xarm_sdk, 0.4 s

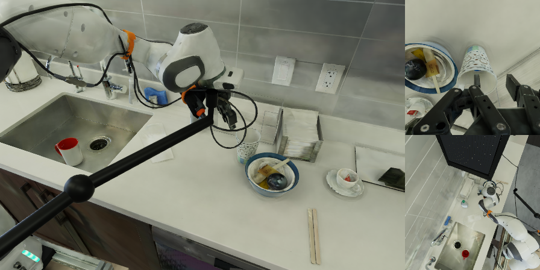R 520 -511 186, 20 -27 -94, 78 63 -2, 39. Camera -161 -637 722, 72 23 -65, 30 -95 -1
arm.set_servo_cartesian([520.5, -510.8, 185.9, -179.0, 19.4, 129.4])
arm.set_gripper_position(397)

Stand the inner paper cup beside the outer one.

arm.set_servo_cartesian([533.4, -548.3, 180.9, -179.7, 19.3, 131.2])
arm.set_gripper_position(400)
